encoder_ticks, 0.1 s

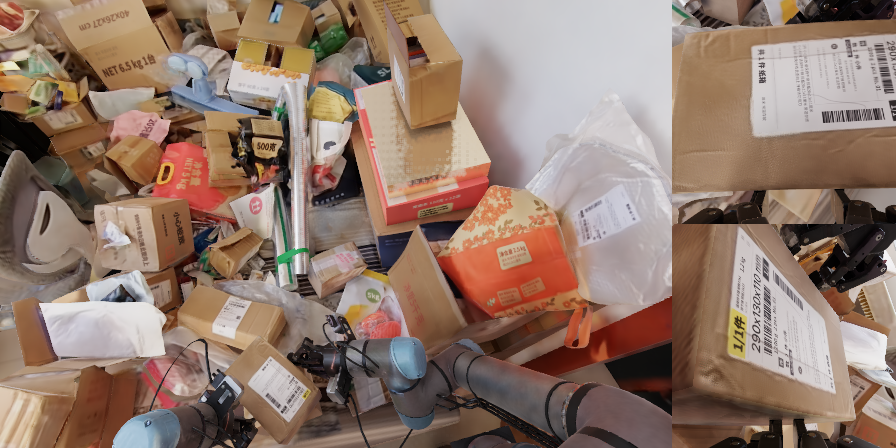R joints 106 -82 146 -198 -46 75, 333 120 266, 29 80 -52, 49 34 80, 10. L joints 49 -141 145 -109 -94 -169, 244 243 271, 14 -22 -97, -79 -61 2, 50. Camera 138 41 1095, 56 -11 -82, -23 -97 -2
3252,1113,3707,-199,1526,2899,10,2601,448,3700,805,976,123,50

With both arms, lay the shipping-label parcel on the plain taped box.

3243,1104,3709,-183,1535,2889,10,2606,442,3700,809,974,129,50
